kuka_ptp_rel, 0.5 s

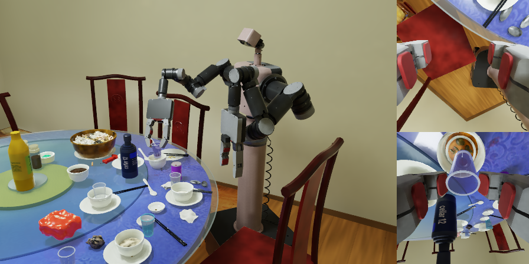R joints -29 104 -138 60 41 -80 2, 567 -49 126, 26 44 -86, -77 64 9, 48. L joints -148 -72 115 -115 -72 147 -72, 344 424 169, 1 -1 -100, 3 -100 1, 106. Camera 951 1677 850, -32 -88 -34, -94 34 0

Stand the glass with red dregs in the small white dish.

R: PTP_REL {A1 -1.19, A2 -0.21, A3 -0.06, A4 -0.44, A5 -0.44, A6 1.15, A7 -0.14}
R: GRIP(46.9)
